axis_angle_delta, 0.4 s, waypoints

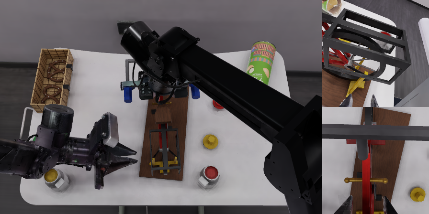R 365 -3 170, 25 2 -97, 6 -100 0, 32. L 225 66 116, 1 -92 -38, -94 -14 32, 19. Camera 2 0 866, 42 0 -91, 0 -100 0

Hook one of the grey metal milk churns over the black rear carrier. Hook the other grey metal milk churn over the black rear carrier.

right position: -2.8 -0.6 5.3; rotation: 0.28 -0.24 0.93 8.5; gripper: 4.0
left position: -1.1 9.1 0.5; rotation: 0.42 -0.41 -0.81 16.0; gripper: 5.4
